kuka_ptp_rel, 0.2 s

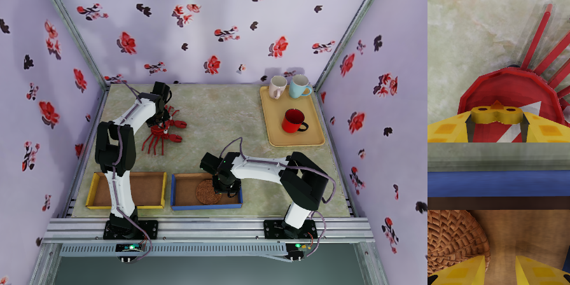R joints 59 98 59 -49 0 57, 148 -54 25, 0 2 -100, 4 -100 -2, 24. L joints -13 117 93 -48 -18 -39, 458 250 80, 35 24 -91, 48 -87 -4, 36. Camera -174 2 949, 51 -1 -86, -1 -100 1

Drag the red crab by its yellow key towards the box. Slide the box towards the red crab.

R: PTP_REL {A1 -0.08, A2 -0.13, A3 -0.24, A4 0.19, A5 0.00, A6 -0.08}
R: GRIP(25.0)
L: PTP_REL {A1 -3.36, A2 -0.69, A3 -0.97, A4 -1.02, A5 -1.21, A6 -3.30}
L: GRIP(25.9)
